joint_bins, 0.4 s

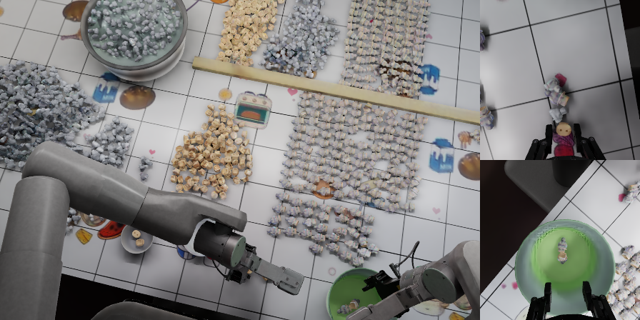R joints 86 92 -107 -123 1 -15 74, 207 -318 143, -18 19 -97, 74 67 0, 42. L joints -74 17 112 -108 -61 56 -5, 221 -50 23, -5 -25 -97, -98 20 -1, 29. Camera 137 -48 1104, 30 6 -95, 21 -98 0

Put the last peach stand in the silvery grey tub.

128 128 128 128 128 128 128 151 121 124 139 131 118 117 134 13
